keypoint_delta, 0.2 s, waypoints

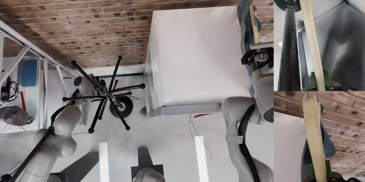R 495 736 299, 22 50 84, 87 -50 7, 14. L -260 1519 247, 38 92 0, 31 -13 94, 13. Camera 2419, 0 99 15, 100 0 0

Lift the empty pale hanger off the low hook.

R500500500512493501489506499 L499491494495502490505498513
